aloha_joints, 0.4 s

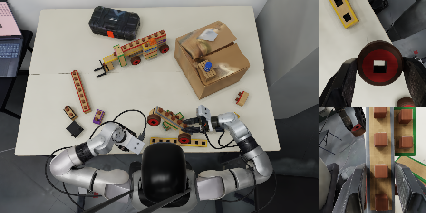R joints -28 -75 20 -15 69 30 61, 225 -90 155, -2 95 -32, 91 -12 -40, 31. L joints -53 87 -39 -47 -18 29 -77, 170 125 110, -10 -27 -96, -85 53 -6, 51. Camera 14 3 1034, 32 0 -95, -2 -100 -1
[-0.928, 1.516, -0.683, -0.824, -0.307, 0.508, -1.338, 0.62, -0.488, -1.312, 0.346, -0.259, 1.199, 0.524, 1.073, 0.38]

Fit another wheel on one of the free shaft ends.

[-1.024, 1.652, -0.498, -0.781, -0.590, 0.409, -1.416, 0.13, -0.438, -1.321, 0.313, -0.244, 1.065, 0.348, 1.143, 0.00]
